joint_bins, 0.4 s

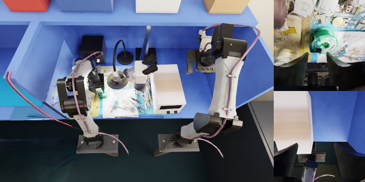R joints -11 86 111 -88 -6 -10, 278 -272 295, 46 1 -89, 1 -100 -1, 87. L joints 6 105 76 -60 5 -3, 296 242 55, 1 -10 -100, 15 -98 10, 43. Camera -117 33 852, 46 -3 -89, -2 -100 2

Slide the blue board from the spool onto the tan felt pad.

128 128 128 128 128 128 255 129 130 122 136 128 129 123
